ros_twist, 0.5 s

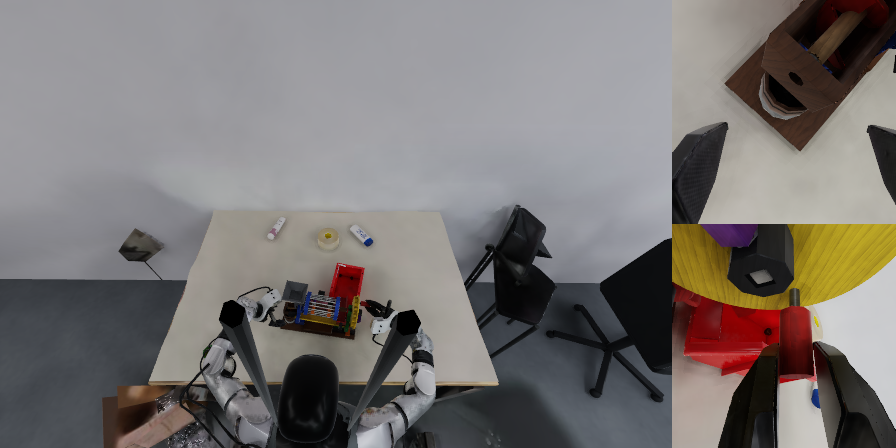R 381 -146 135, 60 77 -21, 48 -14 87, 16. L 347 176 80, 24 -52 -82, -80 -58 13, 81. Camera -49 -47 1061, 65 3 -76, 6 -100 1

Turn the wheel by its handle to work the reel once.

right_twist: {linear: {x: -0.013, y: 0.005, z: -0.020}, angular: {x: -0.02, y: 0.00, z: -0.01}}
right_gripper: {position: 0.000}
left_twist: {linear: {x: 0.000, y: 0.000, z: 0.000}, angular: {x: 0.00, y: 0.00, z: 0.00}}
left_gripper: {position: 0.083}
